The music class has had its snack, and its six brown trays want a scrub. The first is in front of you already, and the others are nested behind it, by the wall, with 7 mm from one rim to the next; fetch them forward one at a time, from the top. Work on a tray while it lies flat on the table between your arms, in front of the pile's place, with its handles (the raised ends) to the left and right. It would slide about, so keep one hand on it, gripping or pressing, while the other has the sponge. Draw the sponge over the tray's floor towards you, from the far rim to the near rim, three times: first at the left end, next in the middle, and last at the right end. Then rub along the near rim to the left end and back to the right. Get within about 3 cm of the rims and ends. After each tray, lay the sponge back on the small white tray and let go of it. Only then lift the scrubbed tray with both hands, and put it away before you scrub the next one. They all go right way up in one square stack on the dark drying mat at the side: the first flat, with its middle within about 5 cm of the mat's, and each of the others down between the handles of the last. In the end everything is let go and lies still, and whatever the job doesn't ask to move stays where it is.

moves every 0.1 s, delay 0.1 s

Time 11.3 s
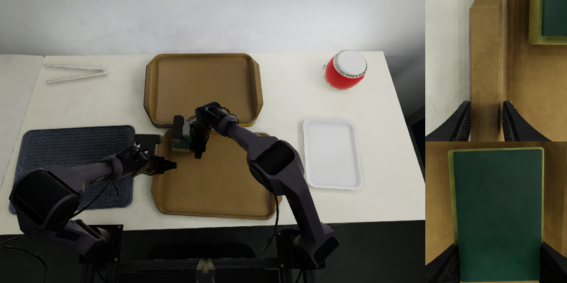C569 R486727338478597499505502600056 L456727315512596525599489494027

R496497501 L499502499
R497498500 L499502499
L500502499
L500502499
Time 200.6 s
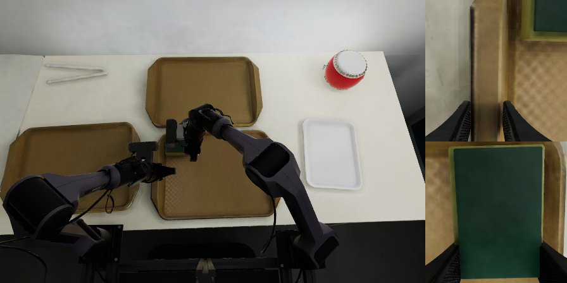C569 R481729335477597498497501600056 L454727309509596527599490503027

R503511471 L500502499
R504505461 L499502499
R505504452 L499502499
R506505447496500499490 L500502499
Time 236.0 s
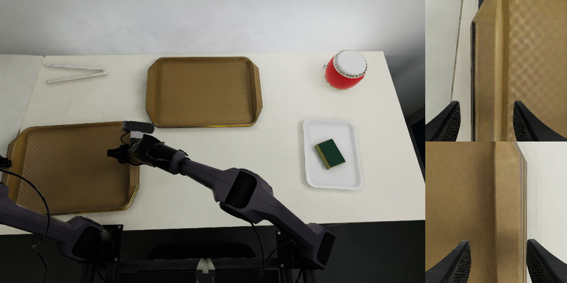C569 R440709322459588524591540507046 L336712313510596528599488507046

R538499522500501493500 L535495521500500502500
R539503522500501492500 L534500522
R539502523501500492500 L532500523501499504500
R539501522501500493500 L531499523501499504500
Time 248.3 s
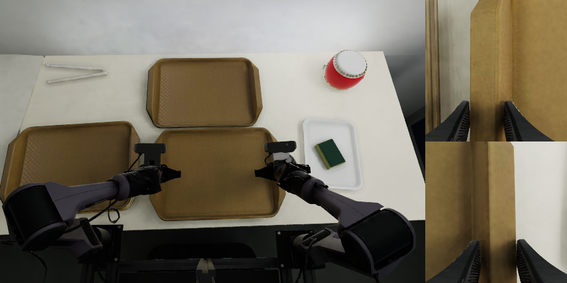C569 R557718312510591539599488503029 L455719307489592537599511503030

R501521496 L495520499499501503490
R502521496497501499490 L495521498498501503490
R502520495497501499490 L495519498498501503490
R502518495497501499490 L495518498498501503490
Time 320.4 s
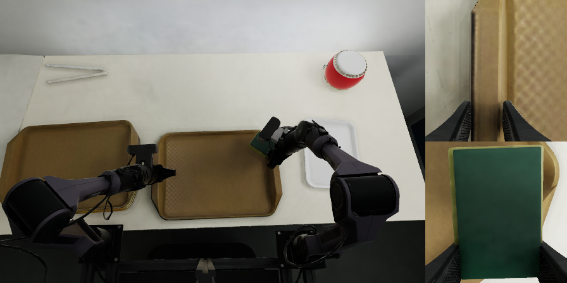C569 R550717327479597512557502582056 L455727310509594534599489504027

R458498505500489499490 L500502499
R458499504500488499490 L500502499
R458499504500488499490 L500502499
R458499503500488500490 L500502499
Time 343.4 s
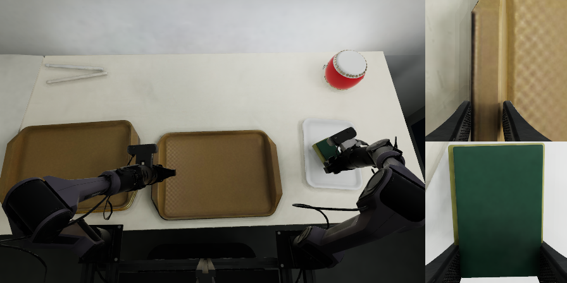C569 R607721321489597522591501541056 L455727310509594534599489504027

R512513505500505500490 L500502499
R510511504500504499490 L500502499
R510509504501504499490 L500502499
R507509504501503499490 L500502499
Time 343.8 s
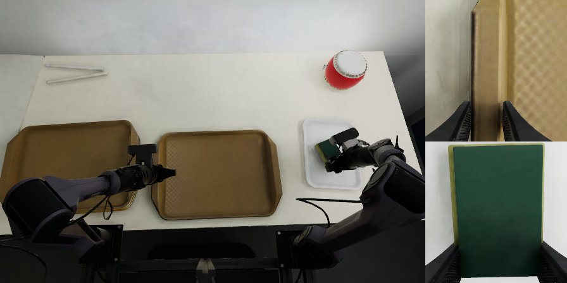C569 R609725321489597520592503539056 L455727310509594534599489504027

R505509503 L500502499
R504509503 L500502499
R503508503 L500502499
R503507502 L500502499
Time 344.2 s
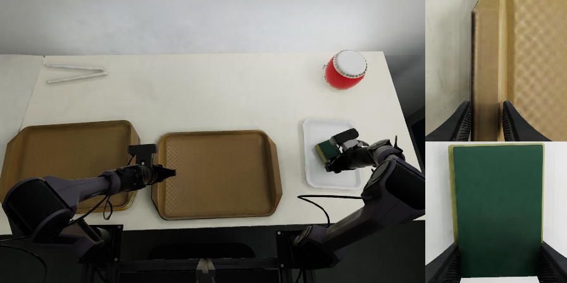C569 R610727321489597521593502537056 L455727310509594534599489504027

R502505501501501499540 L500502499
R502504501501501499540 L500502499
R502504501501501500531 L500502499
R501503500500501500511 L500502499
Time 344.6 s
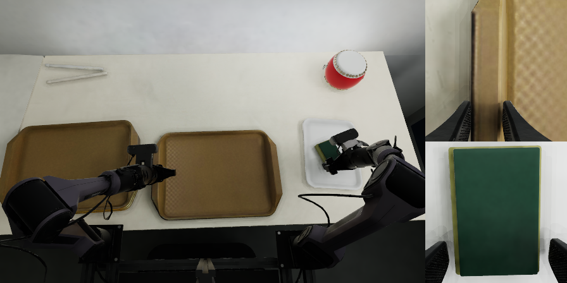C569 R610727322490597521593502537094 L455727310509594534599489504027

R501503500 L500502499
R501503500 L500502499
R501503500 L500502499
L500502499
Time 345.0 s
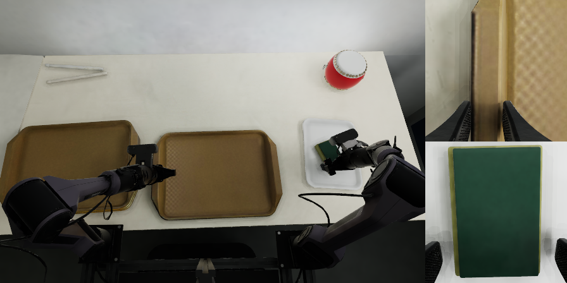C569 R611728322490597521593502537094 L455727310509594534599489504027

L500502499
L500502499
L500502499
L499502499
L500502499
L500502499
L500502499
L500502499
L500502499
L500502499
L500502499
L500502499
R499486499500501502500 L499502499
R498472499500503503500 L500502499
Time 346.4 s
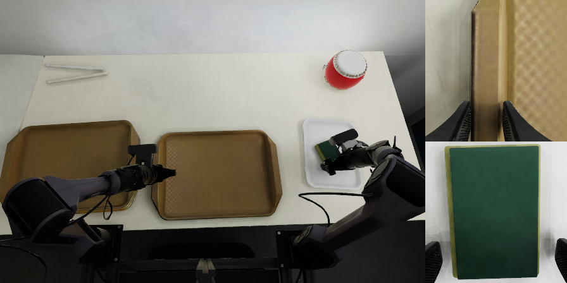C569 R611728322490597521593502536094 L455727310509594534599489504027

R488468498499505506500 L500502499
R478469497499505508500 L500502499
R468480496498505508500 L500502499
R462488494498505508500 L500502499
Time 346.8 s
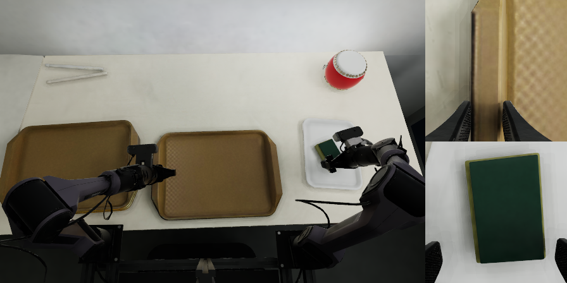C569 R606720321484596522595509529094 L455727310509594534599489504027

R457494493498506509500 L499502499
R456495493499506509500 L500502499
R456495494499506509500 L500502499
R456495495499506509500 L500502499
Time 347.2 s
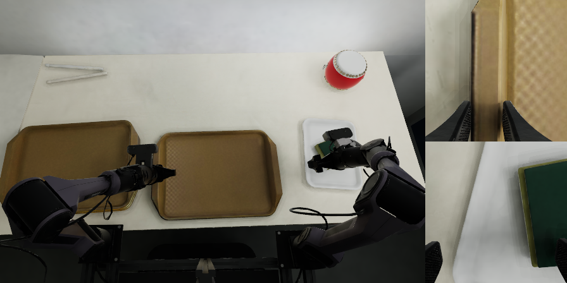C569 R592719319476595520596519522094 L455727310509594534599489504027

R457495495499506509500 L500502499
R458495495500506508500 L500502499
R458495496500506508500 L500502499
R459495496500506508500 L500502499
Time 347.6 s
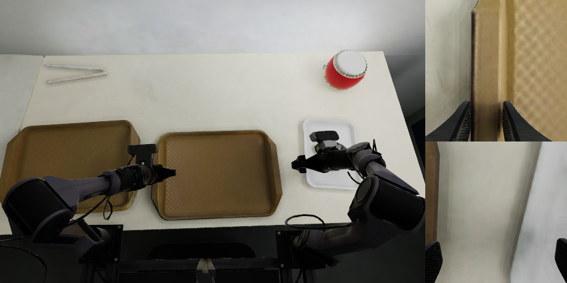C569 R578719317468593520595529514094 L455727310509594534599489504027

R459495496500506508481 L500502499
R459496496500507508481 L500502499
R461502497500506507477 L500502499
R464507498500506507486 L500502499
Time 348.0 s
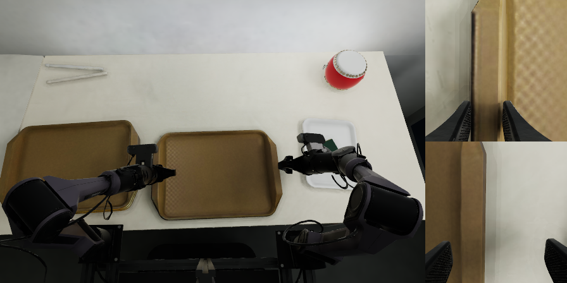C569 R564719315461590521592538506069 L455727310509594534599489504027

R477519500501504504494 L499502499
R489530502 L500502499
R497524502 L500502499
R499512502 L500502499
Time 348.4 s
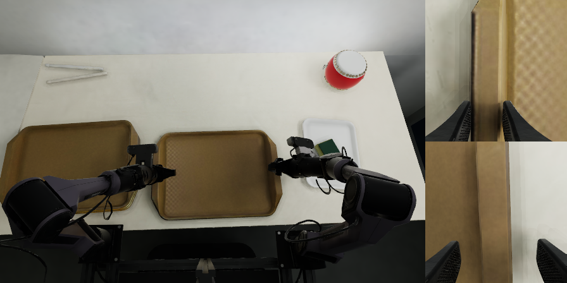C569 R559727315459588524591541501063 L455727310509594534599489504027

R498502502 L500502499
R497500500 L500502499
R497500499 L500502499
R498500499 L500502499
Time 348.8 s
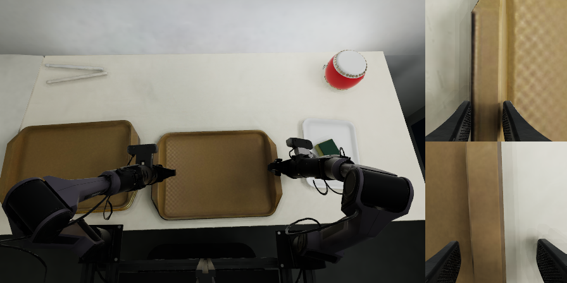C569 R559728316460588524591541502063 L455727310509594534599489504027

L499502499
L500502499
R498500499500499501460 L500502499
R499500500500499501460 L500502499
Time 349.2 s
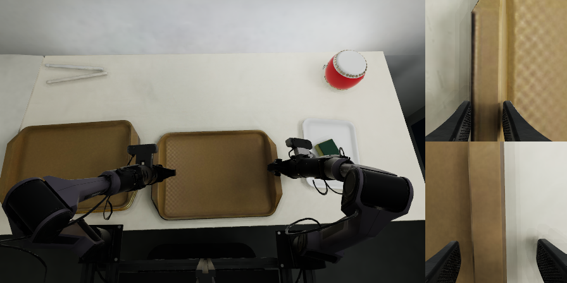C569 R559728315460588524591541503048 L455727310509594534599489504027

R499500500500499501460 L500502499
R502500501500500499471 L499502499
R505501501500501498476 L499502499
R505501501500501498476 L499502499
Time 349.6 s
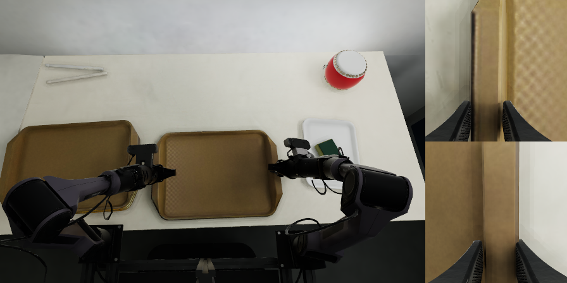C569 R557727315457587523590543504025 L455727310509594534599489504027

R505501502501501498476 L499502499
R505496502 L500497499
R505491501 L500492498
R505479501 L499480498
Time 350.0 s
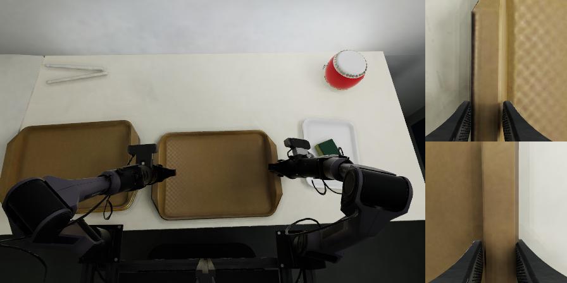C569 R557727315457587523590543504025 L455727309510594533599489504027

R505468502 L499468500
R504461504 L498459502
R503458505 L498456502
R503470505 L498468501
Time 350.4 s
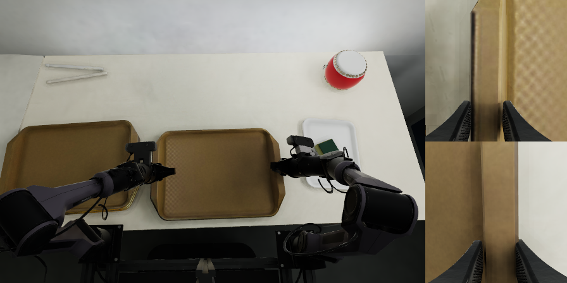C569 R557717314458588523590543503025 L455718309510594533599488504027

R503482504 L498480501
R503491504 L498489501
R503492505 L498490502
R503492506 L498491502
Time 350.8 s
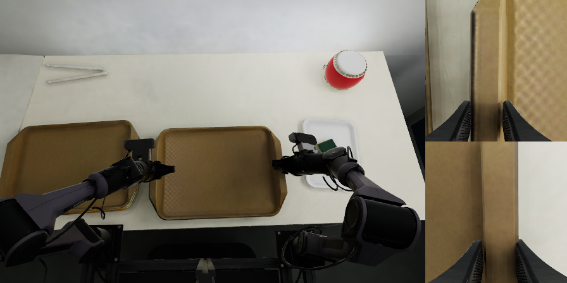C569 R557715314458588522590543503025 L455716309510594532599488504027

R503492506 L498491502
R503494505 L498493502
R503496504 L499496501
R503498504 L499498500
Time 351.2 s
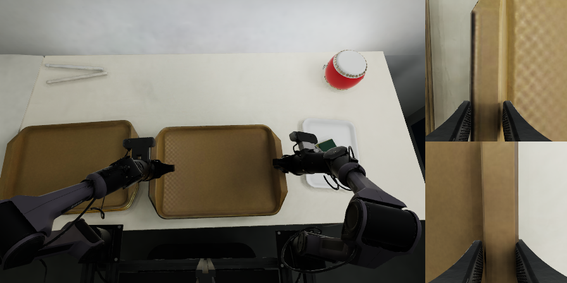C569 R557713314457588523590543503025 L455714309510594533599489503027

R503499503
R503499503
R502500503
R502500502
R502500501
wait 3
R491490501 L489491499
R480481500 L478481499
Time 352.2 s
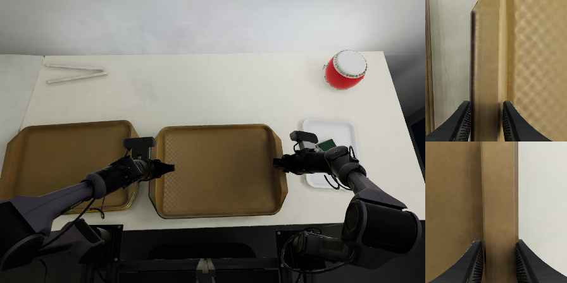C569 R557712315457587523590543504025 L455712309510594533599488504027

R468483500 L466484498
R462490499 L460491498
R459497498 L457498498499500501490
R458500498 L457502498
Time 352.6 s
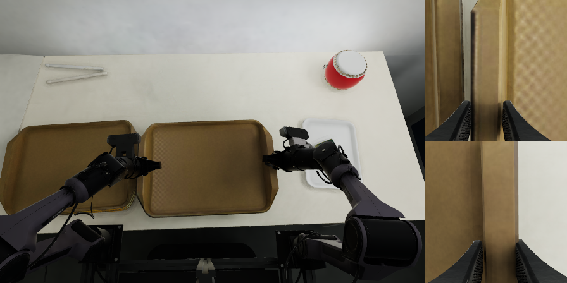C569 R545707316457587524590543505025 L443707310510594533599488504027

R458501498499500499490 L456503498
R458502499 L456503498
R458503498 L456503497
R458504498 L456504497
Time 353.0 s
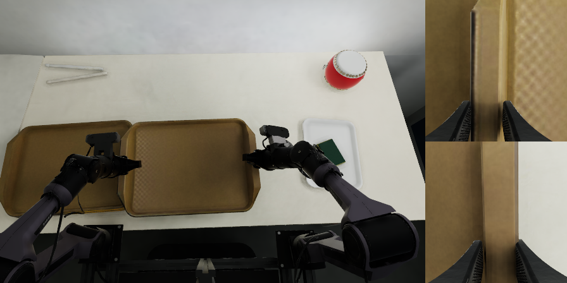C569 R531706316458587524590542505025 L429707310510594533599487505027

R458504498 L456504498
R458504499 L456503500
R458503499 L456502502
R458504499 L456502503501501502490
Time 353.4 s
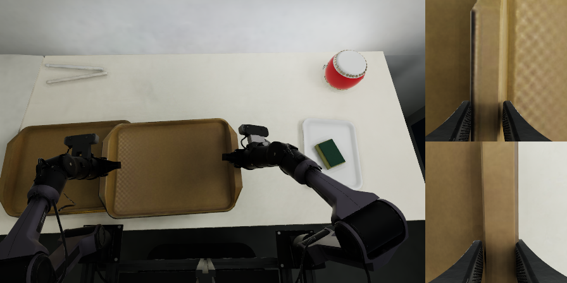C569 R517706316458588523591541507025 L415708308511594531599486507027

R458504499 L455500505
R457503500 L454499506502502502490
R456503500499502500490 L453498506503502502490
R456504500 L453499506503502502490
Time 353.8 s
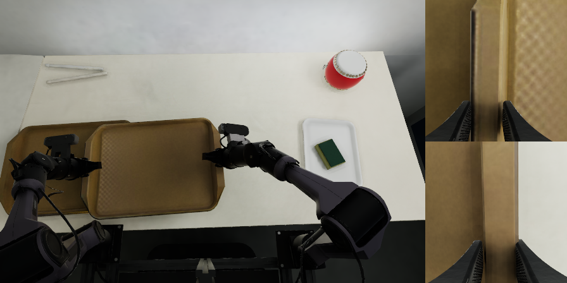C569 R503705317459588523591541508025 L401709308511594531599486508027

R457504499 L453499506502502503490
R457504497498502500490 L453499506502502503490
R457504496497502500490 L453499505502502503490
R457505496497502499490 L453499504502502502490
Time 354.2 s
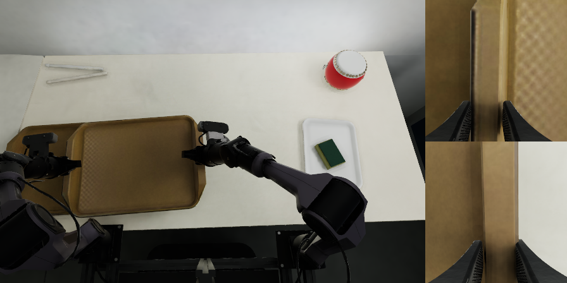C569 R488705319459588524591541509025 L386708309511594532599486508027

R457504495497502499490 L453500503501502502490
R457504494497502499490 L453500503501502502490
R458505494497502499490 L453500503501502502490
R457505494497502499490 L453500503501502502490
